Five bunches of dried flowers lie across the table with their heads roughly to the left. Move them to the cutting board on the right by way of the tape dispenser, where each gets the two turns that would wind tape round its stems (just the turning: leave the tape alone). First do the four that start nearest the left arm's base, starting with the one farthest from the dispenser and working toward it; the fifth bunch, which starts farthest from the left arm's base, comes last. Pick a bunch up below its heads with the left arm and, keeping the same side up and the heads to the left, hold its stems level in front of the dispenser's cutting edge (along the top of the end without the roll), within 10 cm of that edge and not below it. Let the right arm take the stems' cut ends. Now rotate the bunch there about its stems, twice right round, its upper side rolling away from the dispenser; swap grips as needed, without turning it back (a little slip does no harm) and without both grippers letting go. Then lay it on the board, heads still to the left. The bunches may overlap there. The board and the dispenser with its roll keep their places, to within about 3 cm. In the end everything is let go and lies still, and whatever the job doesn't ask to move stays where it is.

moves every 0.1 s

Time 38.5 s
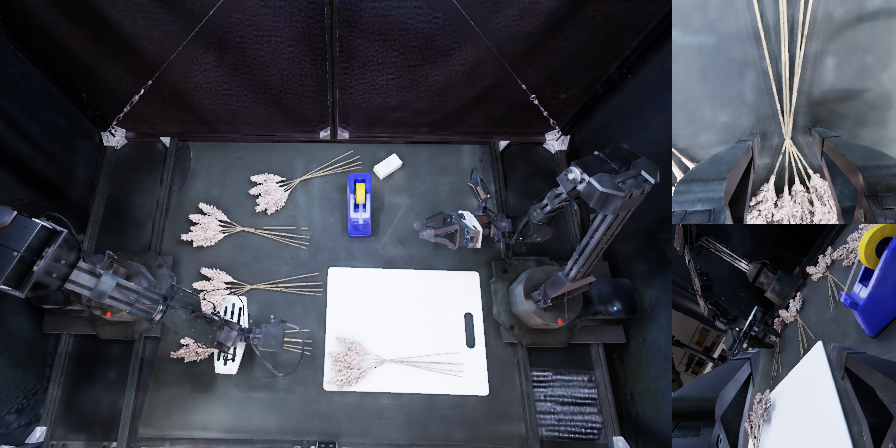C570 R543709320400501502502581559054 L446737267507600504492504400038

L500508497
L500506500
L500505500
L500505500
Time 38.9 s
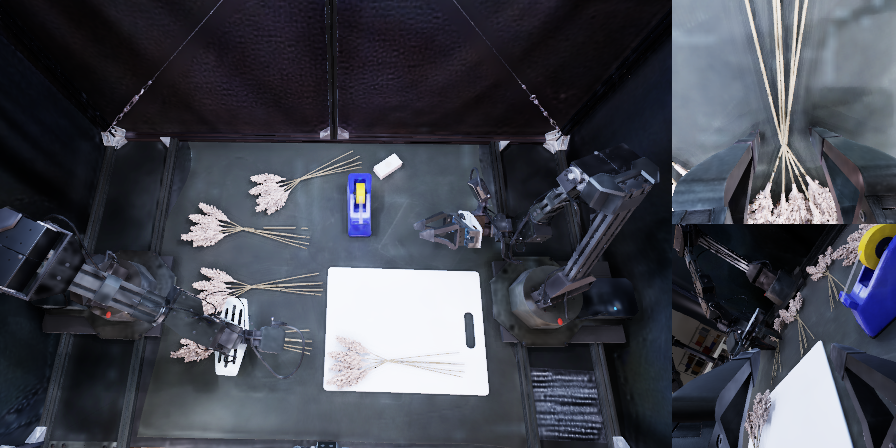C570 R543709320400501502502581559054 L446739267507600504492504400038

L499505500
L500505501500499501462
L500504500500500501462
L499505503501499501476
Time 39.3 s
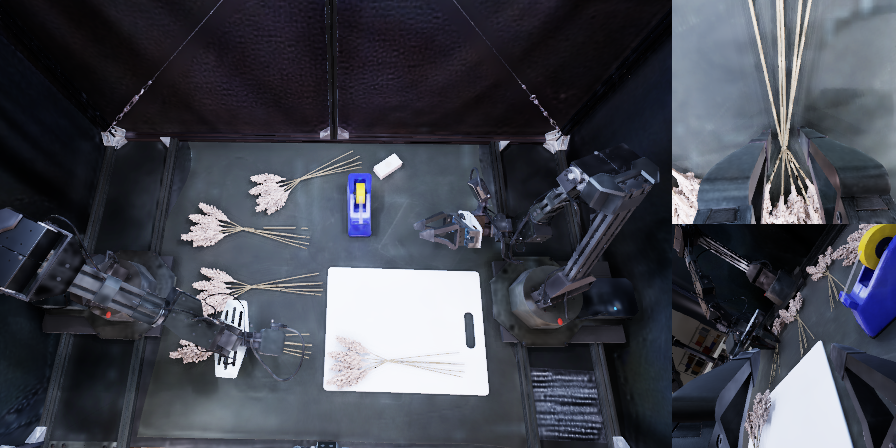C570 R543709320400501502502581559054 L446739266508600503492503400020

L499504504501499501481
L499504505501499501481
L499504504501499501481
L500494505
L501485506
L509465514
